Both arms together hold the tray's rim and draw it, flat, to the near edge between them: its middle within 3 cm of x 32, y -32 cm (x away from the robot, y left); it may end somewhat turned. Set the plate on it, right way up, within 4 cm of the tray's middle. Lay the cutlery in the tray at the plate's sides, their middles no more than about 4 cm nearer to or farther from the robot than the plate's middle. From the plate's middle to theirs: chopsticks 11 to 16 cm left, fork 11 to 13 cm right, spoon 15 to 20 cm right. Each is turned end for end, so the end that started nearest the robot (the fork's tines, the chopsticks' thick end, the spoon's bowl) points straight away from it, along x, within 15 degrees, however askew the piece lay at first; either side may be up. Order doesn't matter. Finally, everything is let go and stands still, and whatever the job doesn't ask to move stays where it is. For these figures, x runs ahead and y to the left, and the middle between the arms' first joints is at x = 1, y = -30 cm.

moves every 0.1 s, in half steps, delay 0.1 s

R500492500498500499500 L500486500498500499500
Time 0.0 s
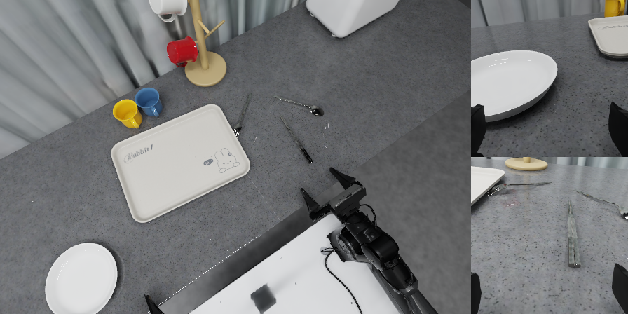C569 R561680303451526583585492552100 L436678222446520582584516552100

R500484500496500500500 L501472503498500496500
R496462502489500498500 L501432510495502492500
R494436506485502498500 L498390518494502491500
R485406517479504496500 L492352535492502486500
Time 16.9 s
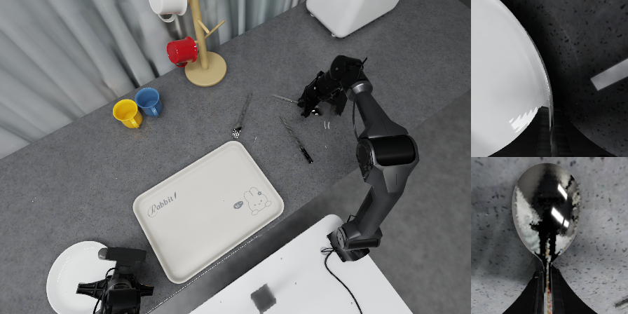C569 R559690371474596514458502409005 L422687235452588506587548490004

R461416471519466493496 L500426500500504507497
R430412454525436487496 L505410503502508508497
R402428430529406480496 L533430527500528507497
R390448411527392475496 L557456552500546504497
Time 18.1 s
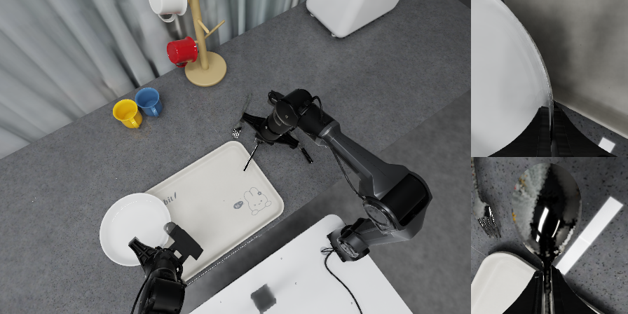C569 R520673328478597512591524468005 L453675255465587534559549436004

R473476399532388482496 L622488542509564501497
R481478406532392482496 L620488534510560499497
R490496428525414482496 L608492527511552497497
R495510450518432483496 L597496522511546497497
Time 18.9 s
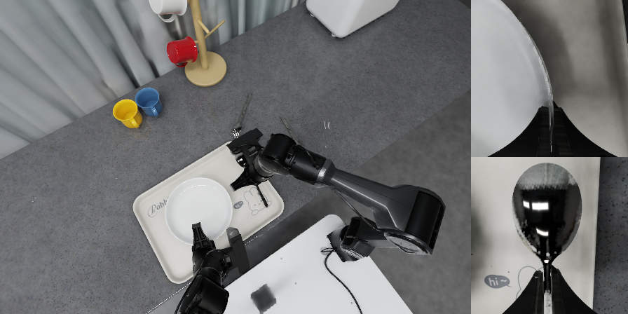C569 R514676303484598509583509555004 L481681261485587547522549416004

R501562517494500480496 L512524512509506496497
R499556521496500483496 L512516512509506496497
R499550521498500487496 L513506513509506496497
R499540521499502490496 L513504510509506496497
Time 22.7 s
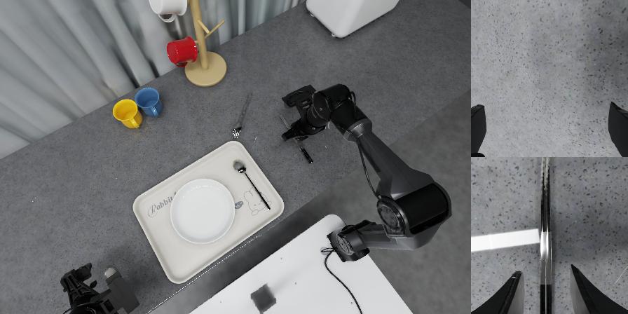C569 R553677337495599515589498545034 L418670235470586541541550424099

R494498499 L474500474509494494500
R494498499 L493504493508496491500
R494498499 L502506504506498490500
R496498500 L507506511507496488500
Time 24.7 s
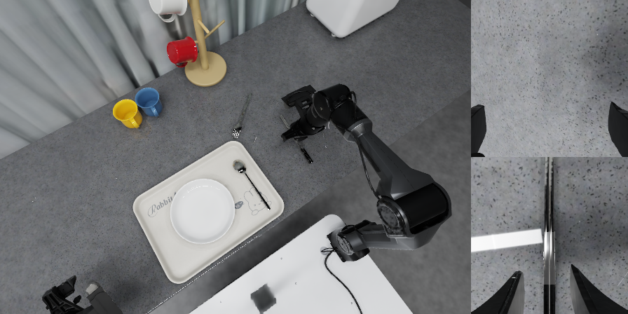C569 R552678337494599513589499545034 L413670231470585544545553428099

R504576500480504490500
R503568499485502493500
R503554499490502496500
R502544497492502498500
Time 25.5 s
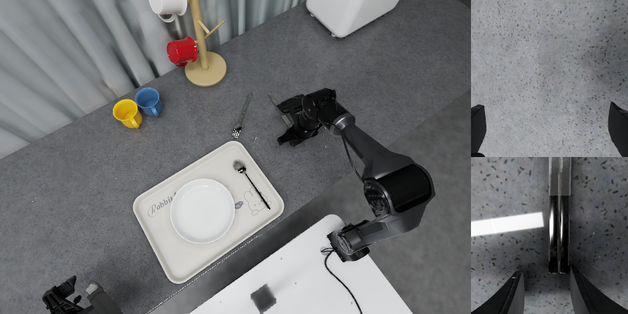C569 R552691338498600504590500544026 L413670231470585544545553428099

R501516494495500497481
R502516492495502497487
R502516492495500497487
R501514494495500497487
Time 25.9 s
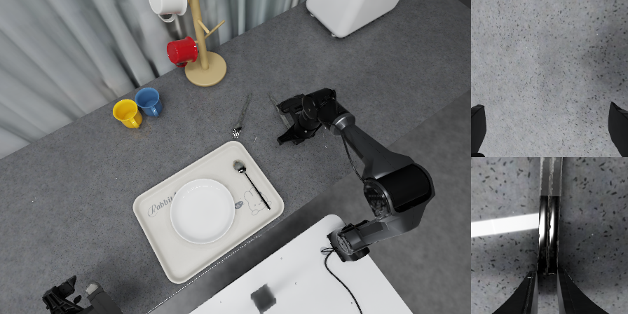C569 R552691338498600504590500544014 L413670231470585544545553428099

R501514494
R501514494
R501514494
R501514494
R501502494498500499490
R501490494500500500490
R499456494508498502490
R496422495515496507490
R454416498520462505490
R415424501521428504490
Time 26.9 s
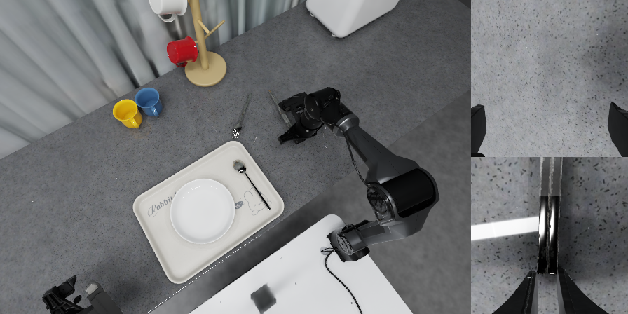C569 R552686338497600507589500545014 L413670231470585544545553428099

R374446495520396498490
R356460489519382495490
R348470477519376493490
R348474468521376492490
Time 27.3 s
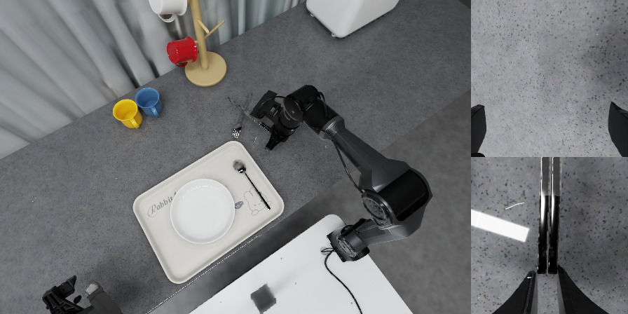C569 R531679336490599512552495585014 L413670231470585544545553428099

R352474454523378493490
R355472446525380494490
R359470435527384498490
R363468425527386498490
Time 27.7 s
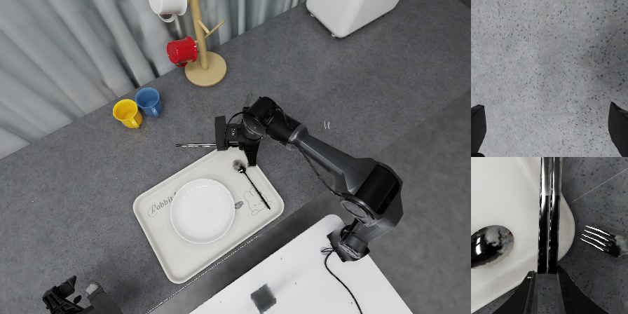C569 R506678327485598512485486598014 L413670231470585544545553428099

R369466415528388501490
R372464410528390503490
R381462399530394504490
R386460392531396507490
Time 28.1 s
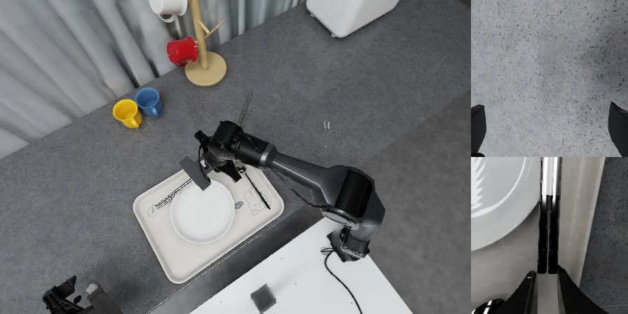C569 R484678312479597510430477568014 L413670231470585544545553428099

R395462384531398507490
R400464377530398509490
R409468373530402509490
R416472369530404509490
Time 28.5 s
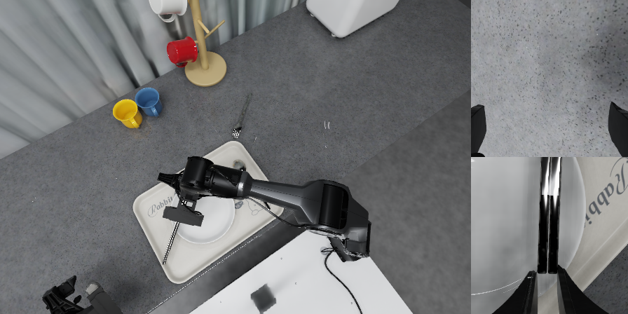C569 R467678292473596508405473514014 L413670231470585544545553428099

R429474374527412510490
R441474382524420510490
R456486414518440509490
R466500441514458504490
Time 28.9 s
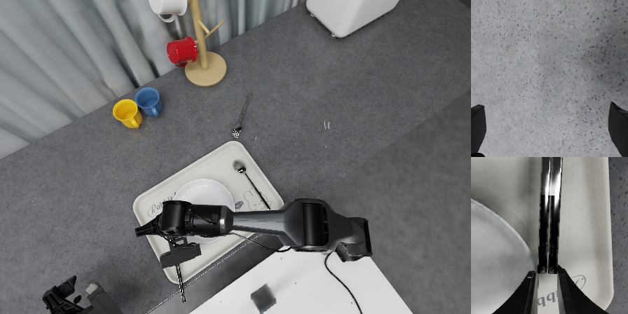C569 R456681270470595504410474465014 L413670231470585544545553428099

R476514474510476499490
R484524492507488497490
R492516502506494499490
R494506501504494500490
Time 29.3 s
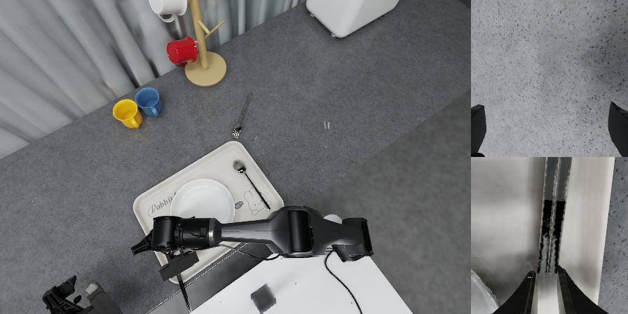C569 R453689265474596502414478454014 L413670231470585544545553428099

R496490502505494503490
R496490502505496503490
R496490502505496503490
R496490502505496503490
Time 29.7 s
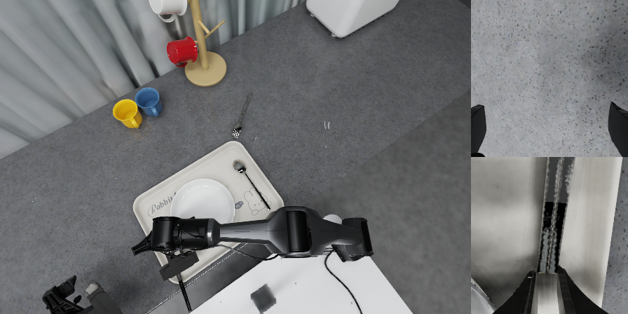C569 R453689265474597503414478453014 L413670231470585544545553428099

R496488502505496503514
R496488502503496502508
R498488503503496502505
R502490504
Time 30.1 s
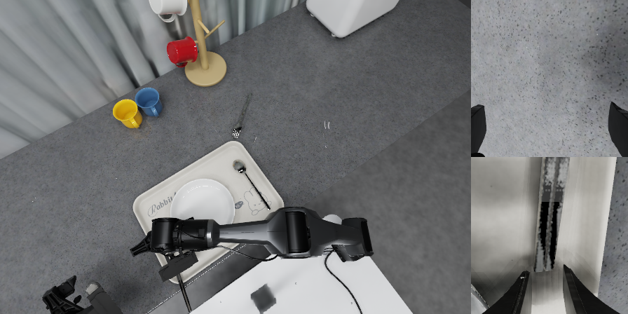C569 R452689264473596503415478452022 L413670231470585544545553428099

R503490502
R503492502
R502492501
R502492501
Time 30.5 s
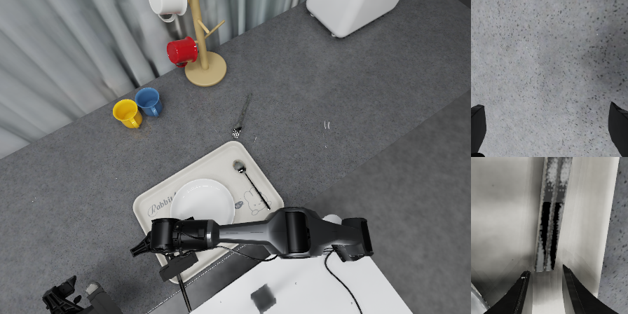C569 R452689264473596503416478451022 L413670231470585544545553428099

R502492501
R502492501
R500494500
R500494500
R500494500
R500494500
R500494500
R500494500
R500496500
R500496500
R500496500
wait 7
R504494490499504502500
R507492481499508502500
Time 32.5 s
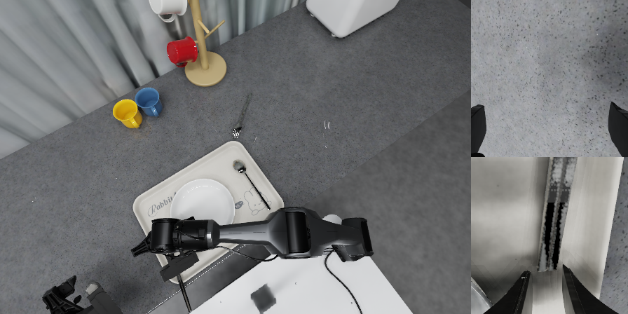C569 R453689264474597504416479451022 L413670231470585544545553428099

R514492466499514502500
R517492449499516502500
R517498445499512502500
R515504448498510503500
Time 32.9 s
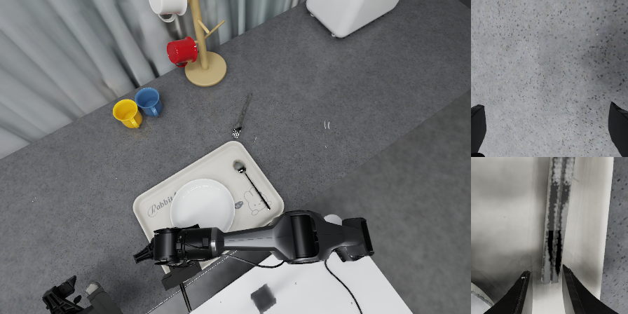C569 R456688259475597505413480456022 L413670231470585544545553428099

R511508460500506504500
R507510469
R500506481
R496504491
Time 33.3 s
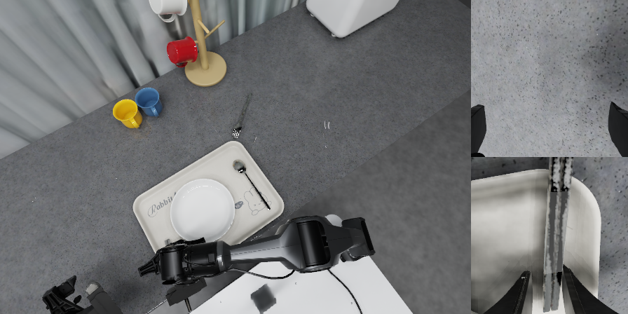C569 R459689253475597506412480458022 L413670231470585544545553428099

R495502497499502502479
R494502499499502502479
R494502499499502502488
R494502499499502502488
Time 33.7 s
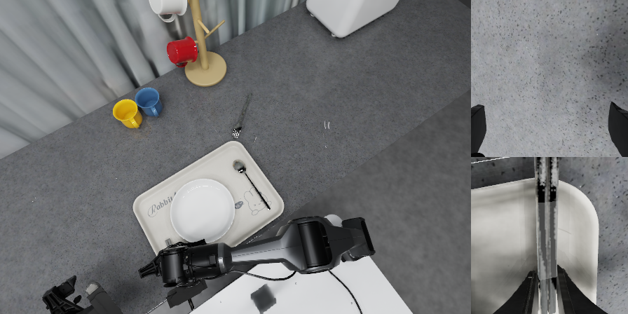C569 R459688252475597506412479458013 L413670231470585544545553428099

R494502499499500502488
R494502499
R494502499
R497502498
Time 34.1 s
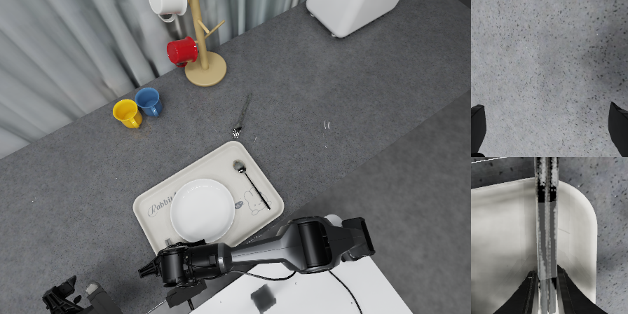C569 R459688252474596506411479459013 L413670231470585544545553428099

hold
hold
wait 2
R497490505
R495478509501500503490
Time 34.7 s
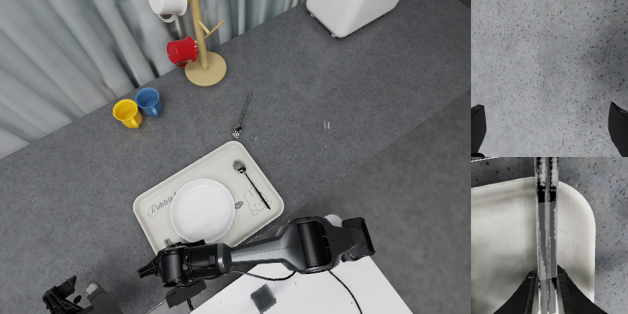C569 R458688252474596506412478459013 L413670231470585544545553428099

R483472534505496503490
R477472561510492504490
R468480586514490504490
R466490597518488504490
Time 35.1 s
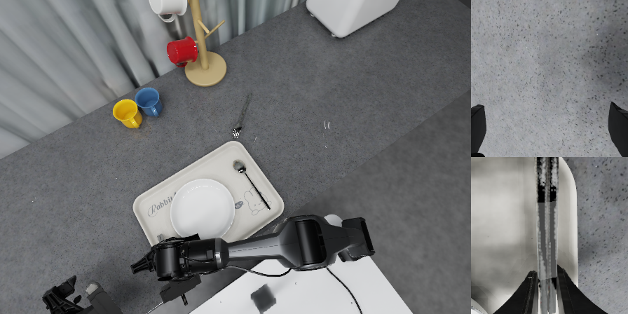C569 R454684257470595507414475456013 L413670231470585544545553428099

R472508584518490502490
R478518571516490501490
R486522545509494501490
R489518529506496501490
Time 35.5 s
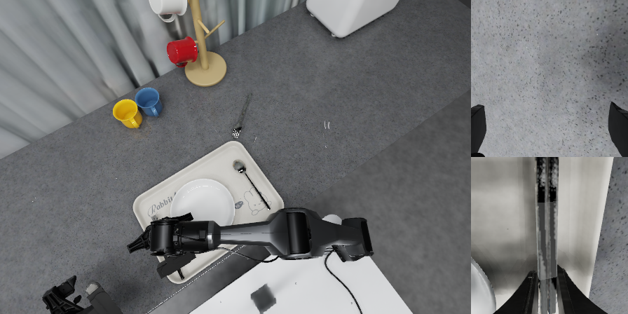C569 R449687269469594512416478450013 L413670231470585544545553428099

R493508515
R499504509
R502500508
R502498508
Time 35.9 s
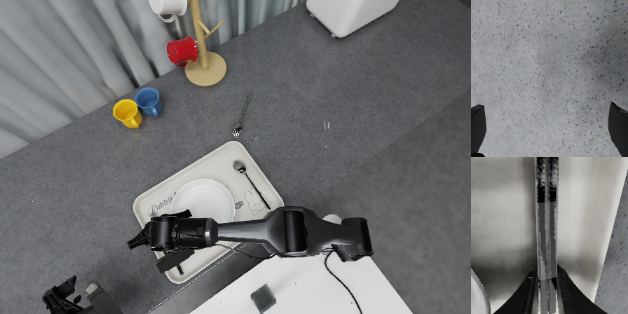C569 R448689271468594512416478450013 L413670231470585544545553428099

R502496508504498500514
R502494508504498500509
R502494508502498501505
R504496505
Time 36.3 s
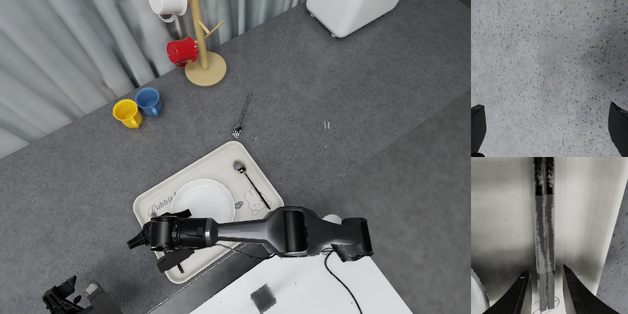C569 R448689271467594513417478449022 L413670231470585544545553428099

R502496504
R502496501
hold
hold
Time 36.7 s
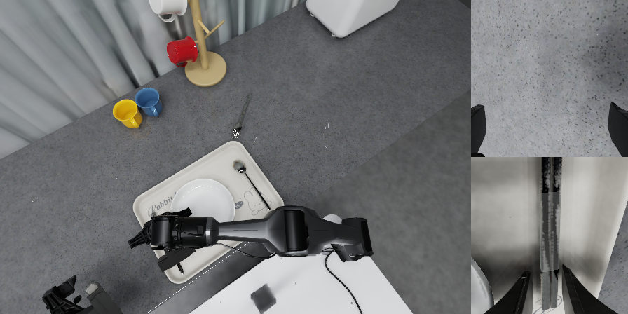C569 R448689272468594513417479448021 L413670231470585544545553428099

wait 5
R498488499501500503500
R498474499
R502442508500502507500
R505414515500504512500
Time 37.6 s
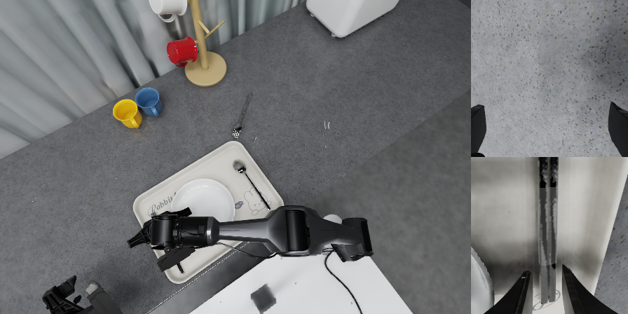C569 R448687272466593513417478448021 L413670231470585544545553428099

R521426562499514509509
R532448604498524503509
R544478638497532498505
R554500648496536495500
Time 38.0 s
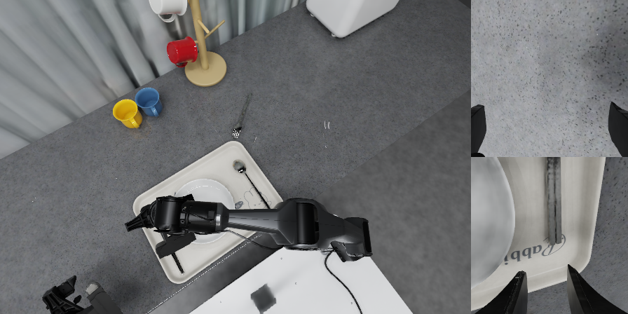C569 R451675283463591516414473456029 L413670231470585544545553428099

R563506645494536494500
R571510640494536494500
R578510633493536496500
R585510630493538496500
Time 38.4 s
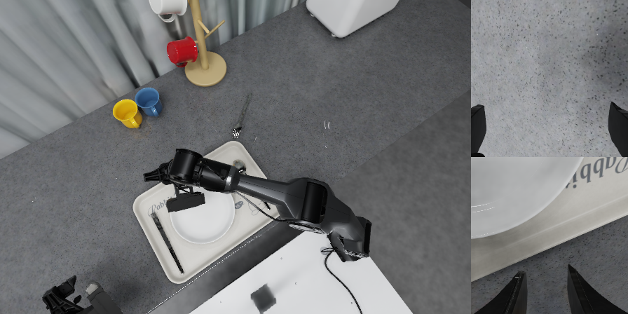C569 R462675309470593522406475476030 L413670231470585544545553428099

R589508626492538498500
R594508622492538498500
R603508615492538498500
R609510609492540498500
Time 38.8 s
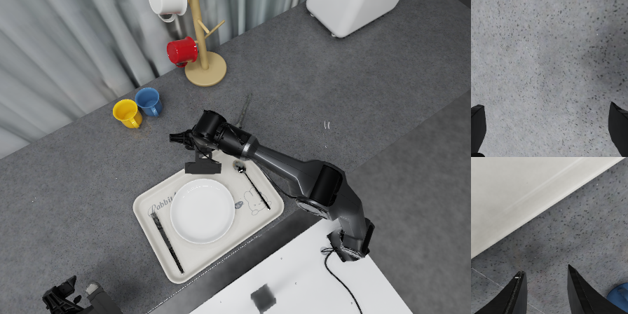C569 R478675332477594526403477497030 L413670231470585544545553428099

R613512598492540498500
R613512591491538499500
R599512573491534499500
R583512556493528500500
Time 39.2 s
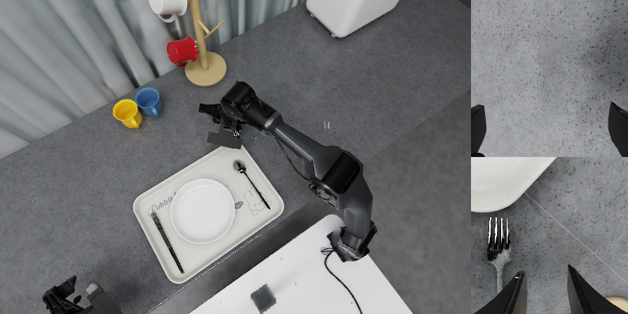C569 R497675349484595527404478519030 L413670231470585544545553428099

R556512535493520500500
R537512520493514500500
R516512508494508501500
R506512499494504501500
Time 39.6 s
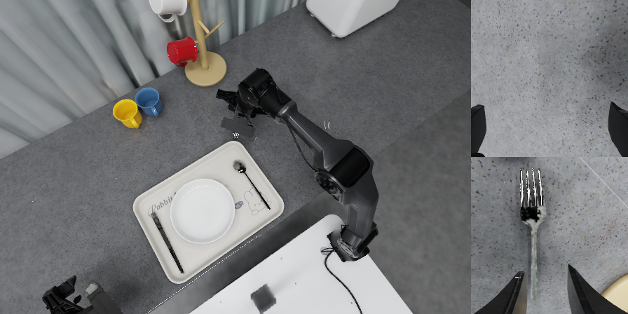C569 R508675356487595528407479529030 L413670231470585544545553428099

R500514496
R497514498
R497514498
R497512498
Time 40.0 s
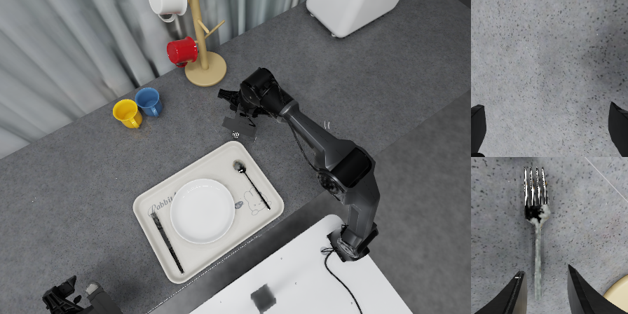C569 R508675356487595527407478530030 L413670231470585544545553428099

R498512499
R497512501
R499510502
R500508500
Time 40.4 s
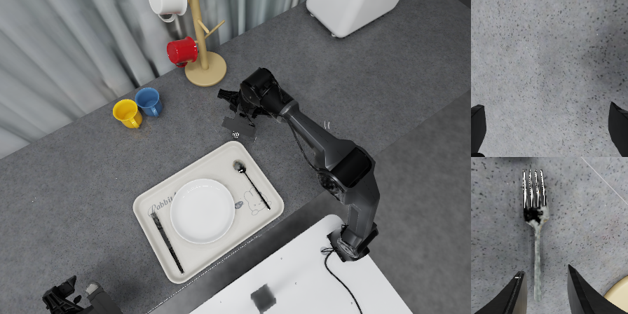C569 R508675356486595526407478530030 L413670231470585544545553428099

R500506500
hold
hold
R501514503497502498500
R499524506495502497500
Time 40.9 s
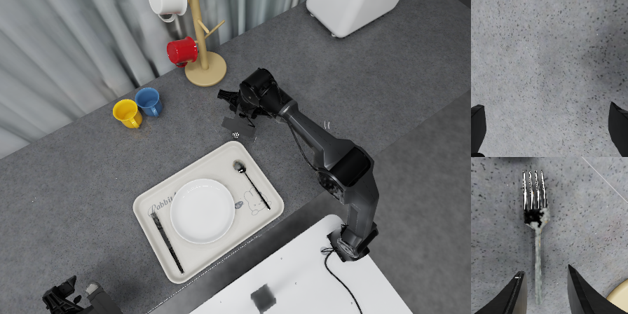C569 R508676356487596526407479531030 L413670231470585544545553428099

R501546510490502496500
R502558513489502495500
R500556512490502496500
R498548508492500498500
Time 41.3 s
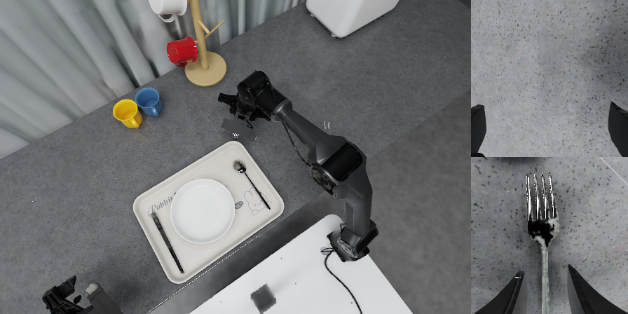C569 R508685357490597520407483534030 L413670231470585544545553428099

R498534503
R500526500
R501516498
R503516495
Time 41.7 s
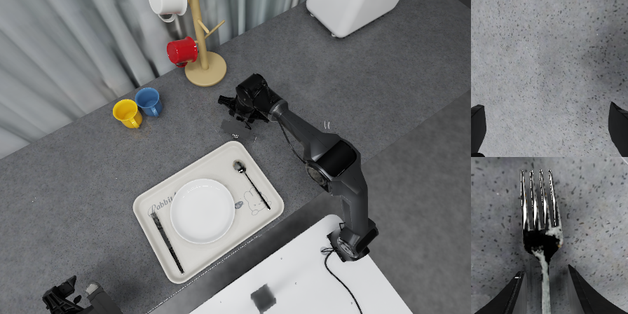C569 R508690359490598519408483535030 L413670231470585544545553428099

R504516493496498495470
R504516493496498495470
R504512493496498495485
R502512492495498497495
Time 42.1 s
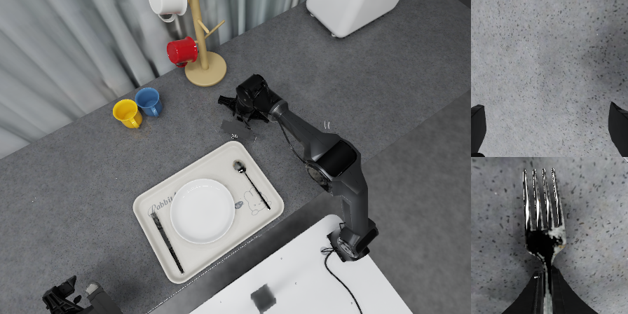C569 R508690359489597520408483535005 L413670231470585544545553428099

R502512492
R504510493
R503510495
R503510495
R502508497
R502508497
R502496497500498500496
R502482497
R501450494506502506496
R501416491511504509496
R488406462504534521496
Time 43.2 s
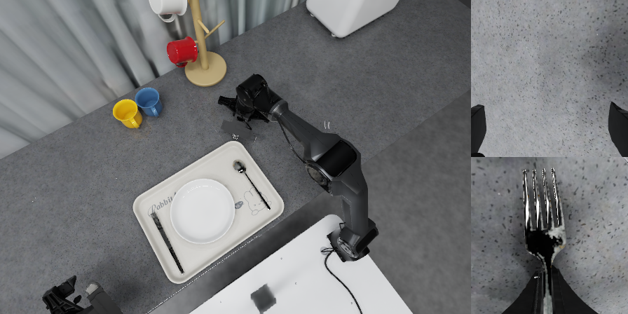C569 R508690358490598519407484534005 L413670231470585544545553428099

R474402432497564531496
R464418410488588535496
R461436399482596536496
R467448397481600535496
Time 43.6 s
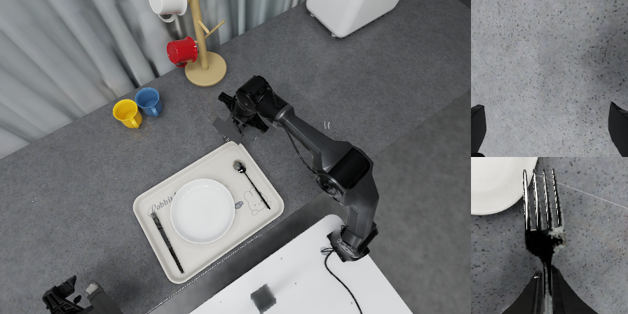C569 R505680347486597519426477563005 L413670231470585544545553428099

R473452399479602534496
R480454403479604534496
R485456406478604531496
R490460409478604531496
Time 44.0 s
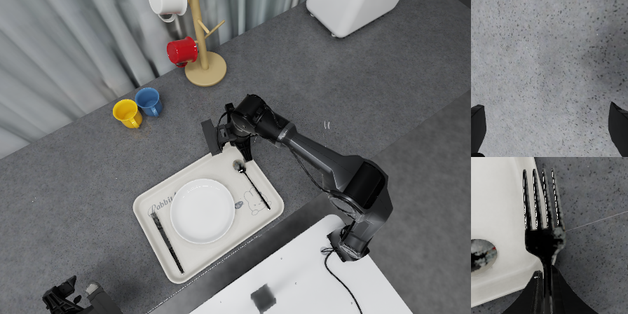C569 R501676330482597515475481595005 L413670231470585544545553428099

R493462411478602529496
R500470413477602526496
R503476415477604526496
R507488420476604520496
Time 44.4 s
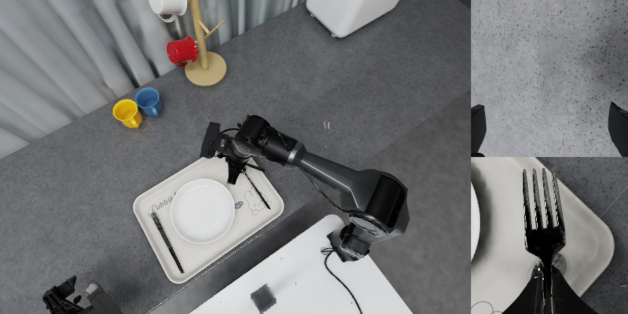C569 R501673313480597513533494594005 L413670231470585544545553428099

R511498425478602517496
R509516444481584507496
R507532462486564501496
R502542485491536492496
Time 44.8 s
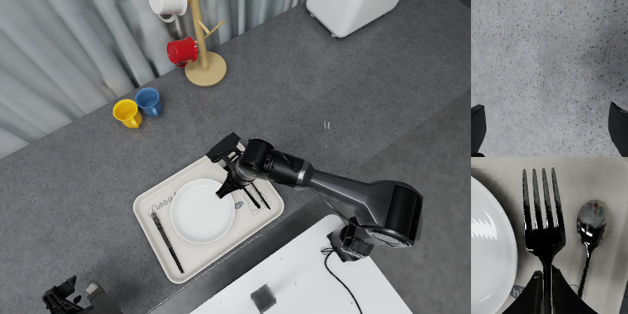C569 R504675300483598510576507564005 L413670231470585544545553428099

R498550496494518487496
R493556507497506486496
R492558509497502486496
R491548511499502490496
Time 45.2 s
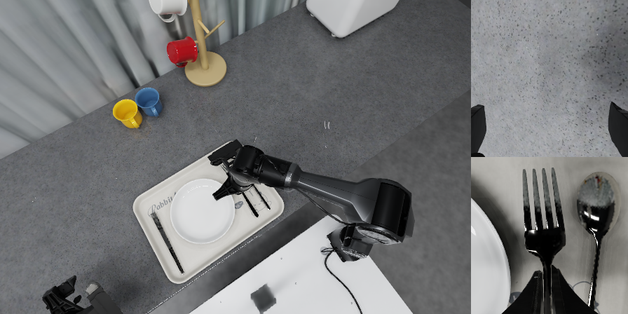C569 R504683299492600506583503555005 L413670231470585544545553428099

R491538511
R491524511
R494512510
R495506509
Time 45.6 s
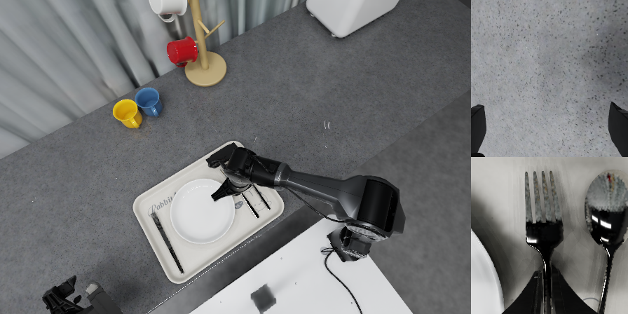C569 R504689299496600504583501555005 L413670231470585544545553428099

R495504509
R495504509
R495504509
R495504509
R496502507
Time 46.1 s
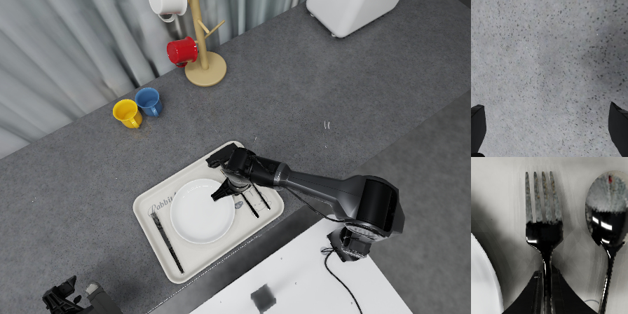C569 R504689299496600505583501555005 L413670231470585544545553428099

R497502505
hold
hold
hold
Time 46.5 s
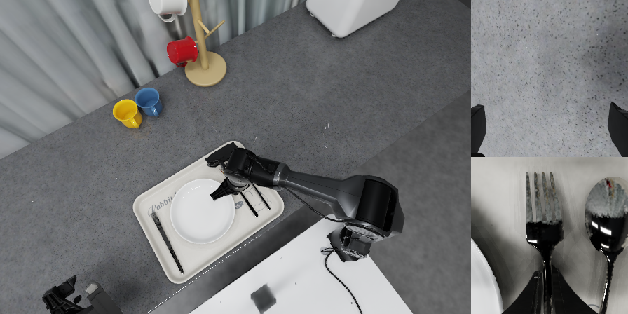C569 R503689300495600506584501555005 L413670231470585544545553428099

R500500500500500500514
R500500500500500500511
R503500499500500500507
R505494496
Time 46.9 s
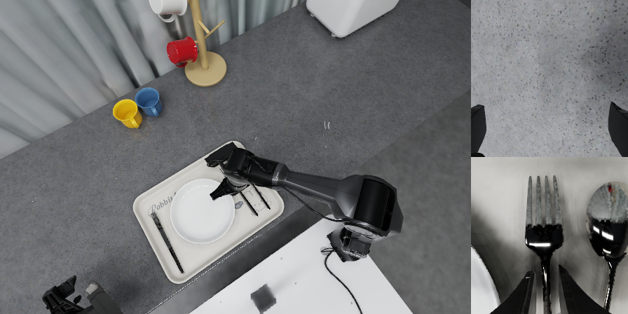C569 R503690300495600507583501555016 L413670231470585544545553428099

R504480498501500503500
R504466498501500506500
R513436506506504513500
R524406515509508520500
R564402537509520520540
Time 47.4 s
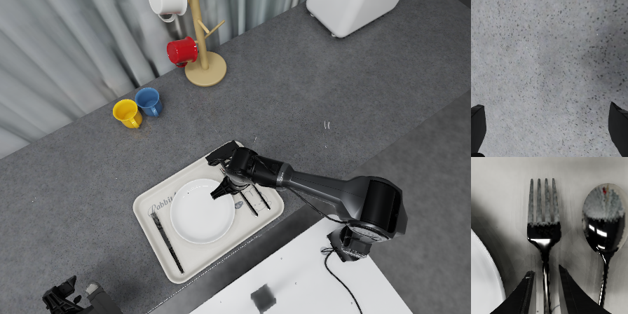C569 R503685301491599509584503555016 L413670231470585544545553428099

R601414557509532520540
R626432559508540517540
R635442552508544514540
R616456536506538513537
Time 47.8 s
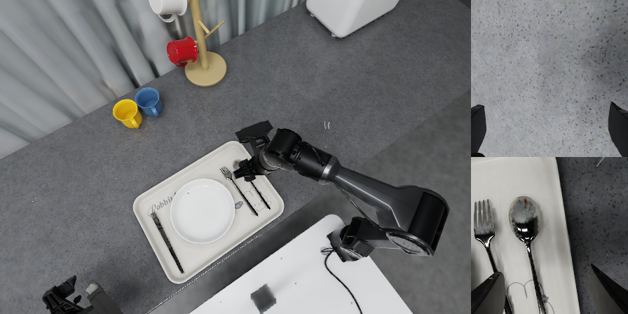C569 R520672310484597517592509538071 L413670231470585544545553428099

R599466523507532511519
R566480510505520508505
R542488505503514507500
R518494504500506504500
